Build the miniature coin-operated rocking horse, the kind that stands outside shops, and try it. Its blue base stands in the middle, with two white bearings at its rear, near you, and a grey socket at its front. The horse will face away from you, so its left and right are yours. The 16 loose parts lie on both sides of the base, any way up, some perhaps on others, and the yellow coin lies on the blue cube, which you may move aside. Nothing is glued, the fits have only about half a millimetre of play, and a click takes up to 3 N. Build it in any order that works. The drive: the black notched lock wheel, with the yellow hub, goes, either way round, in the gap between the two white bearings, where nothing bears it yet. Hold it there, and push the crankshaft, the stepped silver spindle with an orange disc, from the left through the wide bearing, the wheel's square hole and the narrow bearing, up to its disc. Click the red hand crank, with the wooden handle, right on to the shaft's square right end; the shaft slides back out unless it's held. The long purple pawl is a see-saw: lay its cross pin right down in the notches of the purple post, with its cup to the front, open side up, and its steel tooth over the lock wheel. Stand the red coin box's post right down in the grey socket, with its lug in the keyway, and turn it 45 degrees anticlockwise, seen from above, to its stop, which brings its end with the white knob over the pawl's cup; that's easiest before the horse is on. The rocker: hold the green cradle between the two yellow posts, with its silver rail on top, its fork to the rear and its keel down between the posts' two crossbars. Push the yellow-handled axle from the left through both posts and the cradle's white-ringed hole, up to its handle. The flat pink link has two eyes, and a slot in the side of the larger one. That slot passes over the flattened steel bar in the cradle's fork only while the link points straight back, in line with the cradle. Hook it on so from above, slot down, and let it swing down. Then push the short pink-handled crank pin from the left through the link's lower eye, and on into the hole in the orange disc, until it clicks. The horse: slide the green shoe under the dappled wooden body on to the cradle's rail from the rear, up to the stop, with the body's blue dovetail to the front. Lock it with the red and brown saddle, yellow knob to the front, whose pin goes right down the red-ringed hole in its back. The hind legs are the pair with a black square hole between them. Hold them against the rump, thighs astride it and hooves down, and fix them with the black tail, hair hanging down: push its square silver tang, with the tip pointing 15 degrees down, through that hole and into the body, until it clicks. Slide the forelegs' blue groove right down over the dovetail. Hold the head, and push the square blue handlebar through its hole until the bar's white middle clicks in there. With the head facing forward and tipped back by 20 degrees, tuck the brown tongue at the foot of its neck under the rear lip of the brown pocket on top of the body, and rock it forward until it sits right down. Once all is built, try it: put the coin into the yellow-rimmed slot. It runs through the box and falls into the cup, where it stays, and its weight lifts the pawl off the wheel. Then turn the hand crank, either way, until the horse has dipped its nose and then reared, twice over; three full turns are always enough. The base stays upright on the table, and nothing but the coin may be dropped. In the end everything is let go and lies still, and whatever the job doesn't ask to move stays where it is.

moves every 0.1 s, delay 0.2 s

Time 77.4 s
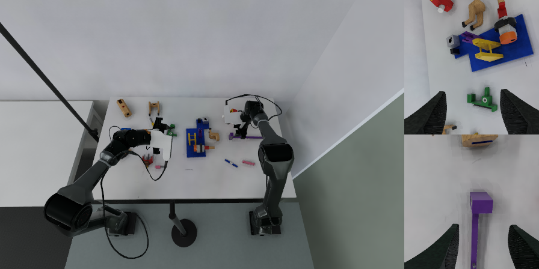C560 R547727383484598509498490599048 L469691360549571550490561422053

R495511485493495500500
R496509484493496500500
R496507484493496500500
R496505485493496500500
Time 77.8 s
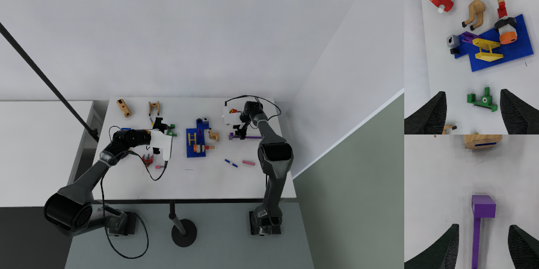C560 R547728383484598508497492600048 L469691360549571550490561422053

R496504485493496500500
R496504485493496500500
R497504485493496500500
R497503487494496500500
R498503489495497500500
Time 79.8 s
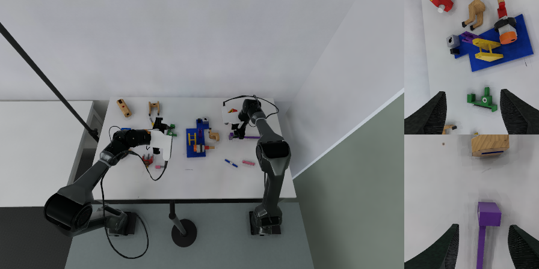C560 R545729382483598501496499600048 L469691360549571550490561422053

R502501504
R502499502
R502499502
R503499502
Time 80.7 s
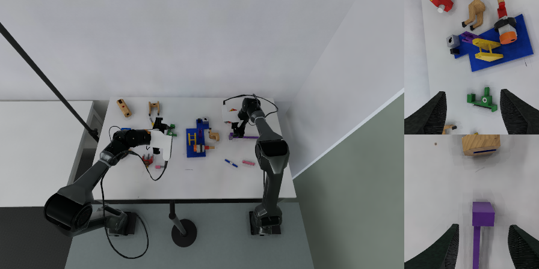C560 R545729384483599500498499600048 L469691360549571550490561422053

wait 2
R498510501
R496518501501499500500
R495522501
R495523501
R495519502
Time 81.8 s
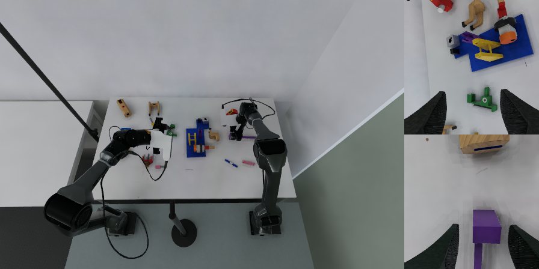C560 R544738384484599500499500600048 L469691360549571550490561422053

R496511501
R496511501
R496509500
R496506500
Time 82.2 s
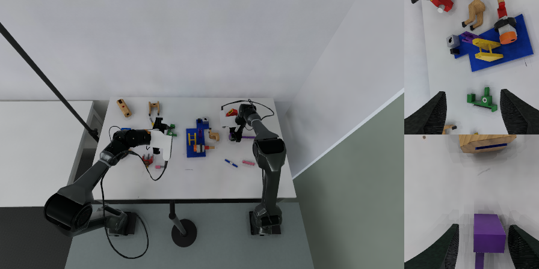C560 R544740384485599499498500600048 L469691360549571550490561422053

R496503500
R497502501
R497502500
R497502500
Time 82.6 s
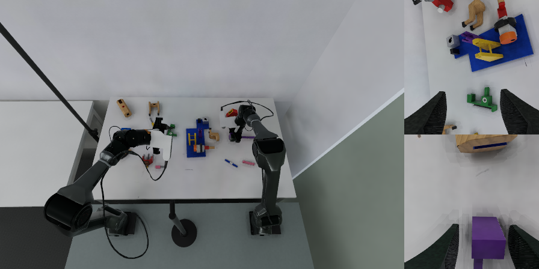C560 R544741384485599500498500600048 L469691360549571550490561422053

R497502500
R498501501
hold
hold
hold
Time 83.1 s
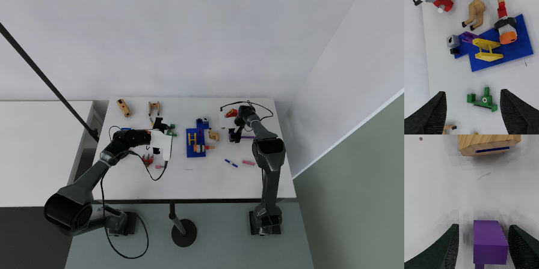C560 R543742384484599500498499600048 L469691360549571550490561422053

hold
R500500500500500500460
R500500500500500500460
R500500500500500500466
R500500500500500500479
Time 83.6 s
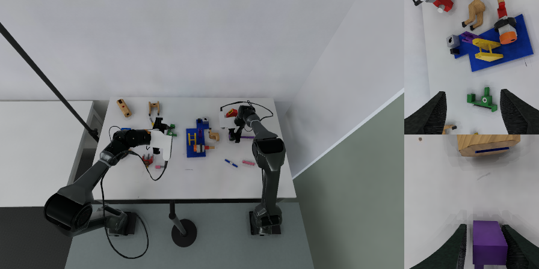C560 R543742384484599500498499600023 L469691360549571550490561422053

R500500500500500500479
R500500500500500500479
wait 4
R501489499 L509499491501505505495
R501479499 L517498482503509511495
R497470499500503501490 L522494476506512516494
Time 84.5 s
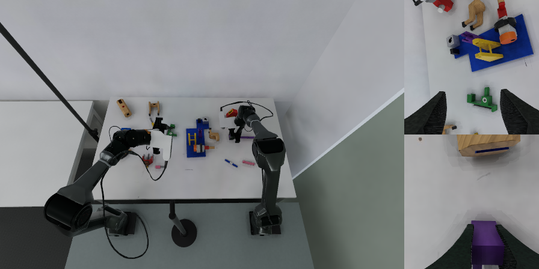C560 R543742384484599500498499600023 L469691360549572549490561422052

R494462497499505503490 L522490475509513518494
R487466494497512507490 L519487478512512518494
R480472491496516510490 L516485480514511518494
R476477490494520512490 L515486484516509518494
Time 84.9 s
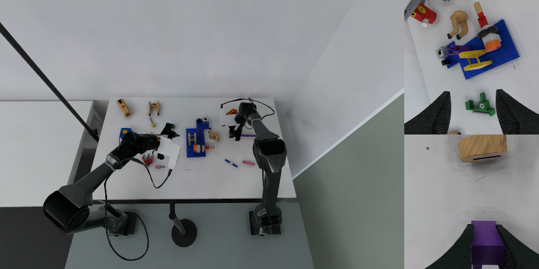C560 R542734383481598500502500600023 L478691351543577547467561428043

R475480490494520513490 L514488487518509518494
R475482489492520514490 L514490490519508518500
R475483489492520514490 L514493493520507518500
R475482490491521514490 L513497495521506519500
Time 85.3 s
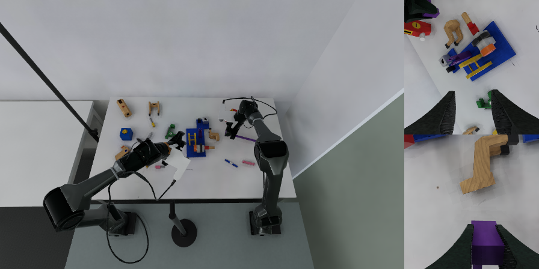C560 R534729381469595501523507597023 L484689344535577553449563442036

R475482490491521514490 L512501496522506519500
R475481492491521514490 L510502496523506519500
R475480493491520514490 L508504496524506520500
R475479494490520514490 L506504497525505519500
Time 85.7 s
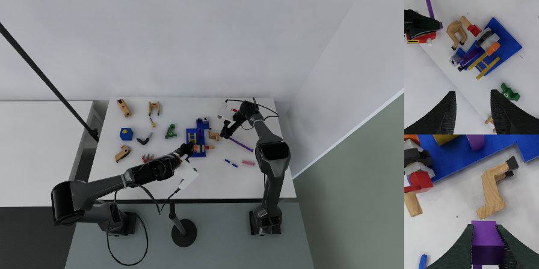C560 R527725378457590500541520589023 L490691339528572564434563458035

R476479494490520514490 L505502497526505518500
R476478495489520514490 L506497497528506516500
R476478496489520515490 L508493497530507514500
R477477496489520515490 L511489500531507511500
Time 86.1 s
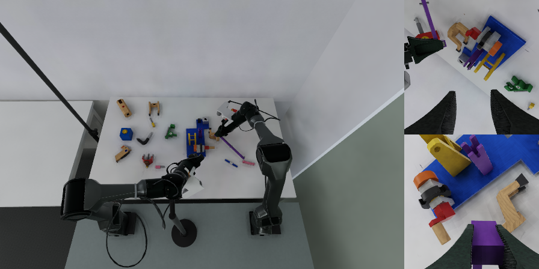C560 R521720377447585501556534576023 L495696334525563574422558476035

R477477496488520515490 L514486503531508509500
R478476497487520515490 L511485513526505506500
R478475497487519516490 L506484522520502504500
R479474498487519516490 L500482522516500502500
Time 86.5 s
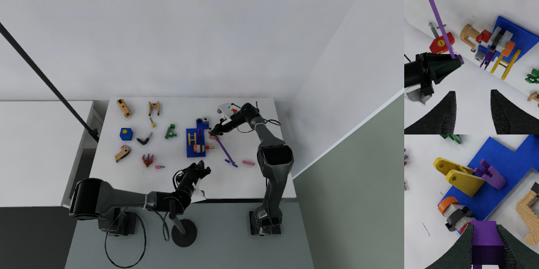C560 R515715376437578503564550558023 L501699331529550582416555496035

R480474498487519516490 L497480518514499502500
R481474498486518516490 L494479514513499502500
R482474498486517516490 L493479513513498502500
R486478499490512513490 L493479513513498502500
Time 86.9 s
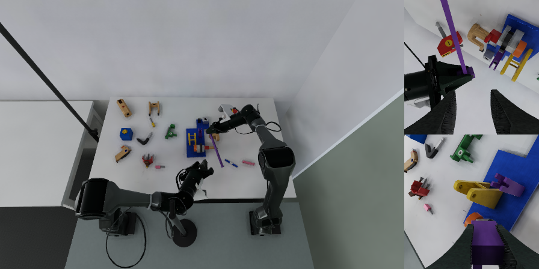C560 R510710375429570507567565537023 L503700332531548582416555499035

R487479500491511512490 L493478513513498502500
R488480500491510511490 L493480512512498502500
R488480500491510511490 L493483510510497502500
R489482500492508510490 L495487507507498501500
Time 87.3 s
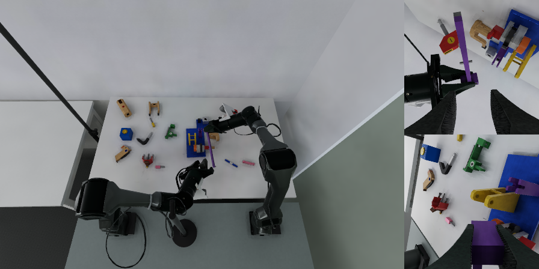C560 R507707375424564509564574521023 L503698334531544584416554502035

R490482500493507510490 L497491504504499501500
R490481499493507510490 L499495502
R490481499493508511490 L499497501
R491482500493507510490 L500498500
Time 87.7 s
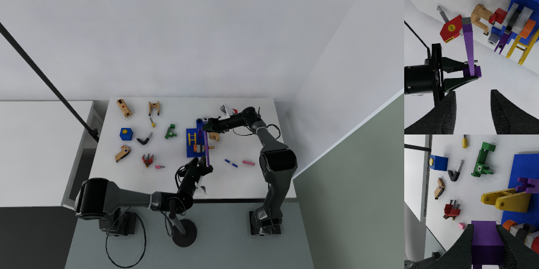C560 R506704375421560511561578511023 L502696336529540587415553504035

R493484500495505508490
R494486500497503506490
R495488500499501505490
R495488500499501505490
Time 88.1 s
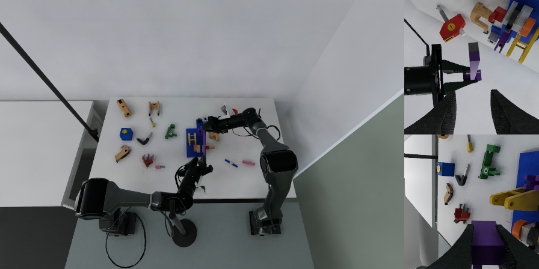C560 R505702375419557513558581504023 L502696336528539587415552504035

R495489500499501505490
R495489500499501505490
R496490499499500504490
R497493499499500503490
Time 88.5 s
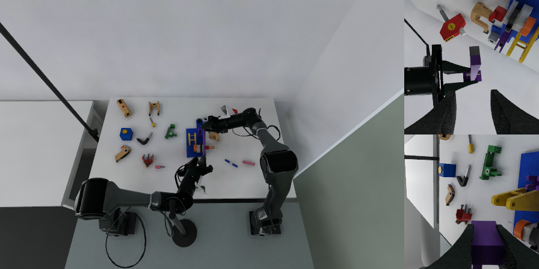C560 R504701376418556513557582503023 L502696336529539587415552504035

R498495498
R498496498
R499498499
hold
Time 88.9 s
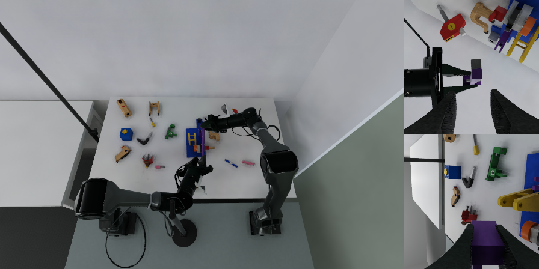C560 R504700375417554513555583502023 L502696336529539587415552504035

hold
hold
hold
hold
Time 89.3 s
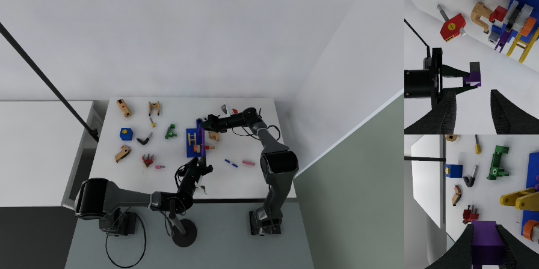C560 R504700375417554513555584502023 L502695336529539587415553504035

L502503510
L503505517501500499500
L504506520
L507509517
L508510513
L507510511
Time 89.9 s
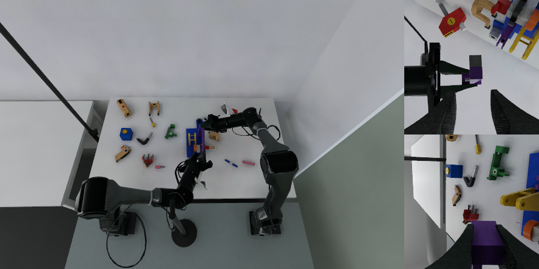C560 R504699375417554513555584502023 L502695341528538588416554504035

L506509508
L505508507
L505508507
L505508508
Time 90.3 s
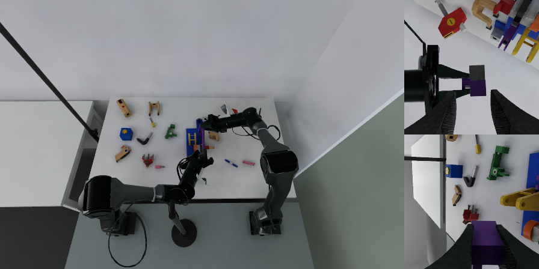C560 R504699375417554513555584502023 L503697344529538588416553505035

L505508508
L504507505
L503506503
L503505501
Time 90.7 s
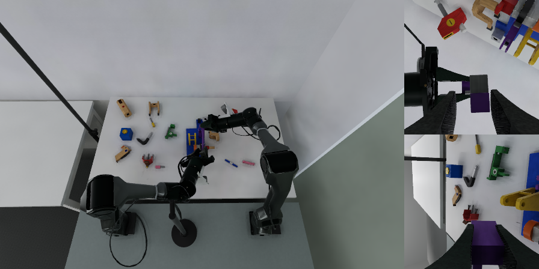C560 R504699375417554513555584502023 L504698347529538588415553505035

L502505501
L502505500
L502505500
L502504500
L501502500
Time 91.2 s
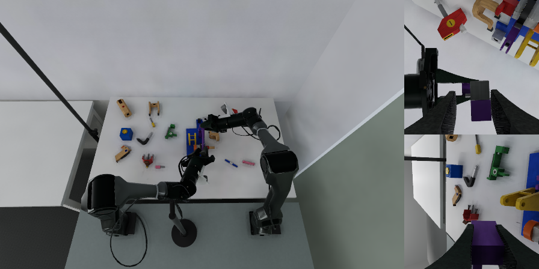C560 R504699375417554513555584502023 L504699347529538588416553505035

hold
hold
hold
L500500500500500500465
L500500500500500500465
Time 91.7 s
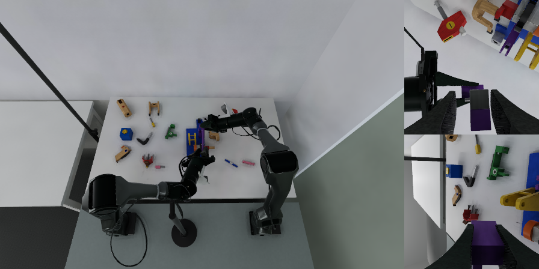C560 R504700375417554513555584502023 L504699347529539588416553505035

L500500500500500500480
L500499500501500500494
L500499500501500500494
L500500500500500500494
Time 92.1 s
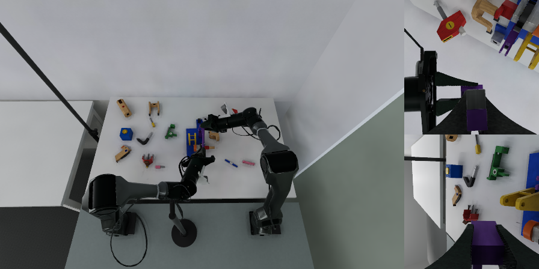C560 R504700375417554513555584502023 L504699347529539588416553504008

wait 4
R500500500500500500520
R500500500500500500520
R500500500500500500516
hold
hold
hold
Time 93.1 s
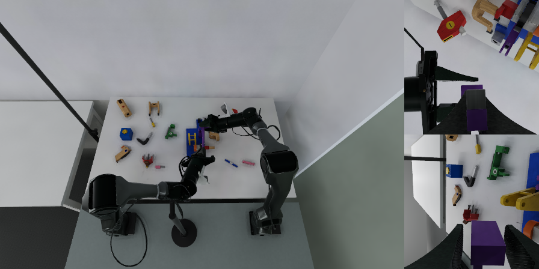C560 R504700375417554513555584502041 L504699347529538588416553504008

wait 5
R508496499
R514493498
R515493498
R518490496
R521488495
R521489495
